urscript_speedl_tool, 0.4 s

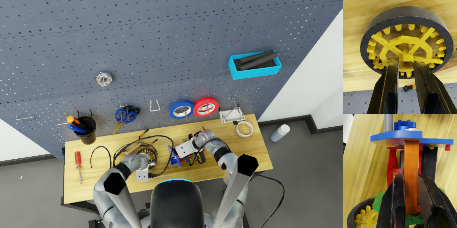R 68 1020 305, -43 90 -8, -45 -14 88, 13. L -108 1080 296, 2 94 35, -100 1 5, 16. Camera 1128, 1 90 43, 100 -1 0

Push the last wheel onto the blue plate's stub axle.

speedl(in_tool([0.000, 0.000, 0.000, 0.00, 0.00, 0.00]), a=5) # right
rq_move(255) # right
speedl(in_tool([0.019, -0.018, -0.047, 0.54, -0.20, -0.33]), a=5) # left
rq_move(255) # left
